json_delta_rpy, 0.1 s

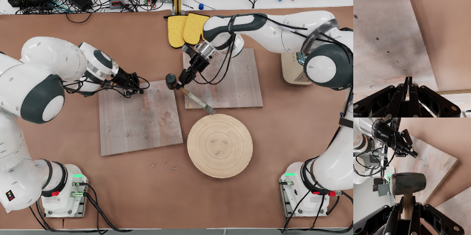R 399 10 127, -57 65 -51, 38 -34 -86, 25. L 426 202 39, -14 -59 -80, 97 -24 1, 6. Camera -97 -4 1034, 36 3 -93, -1 -100 -3

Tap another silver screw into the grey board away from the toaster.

{"right": {"grip": 0.00}, "left": {"position": {"x": 0.0, "y": -0.1, "z": -1.7}, "grip": 0.00}}
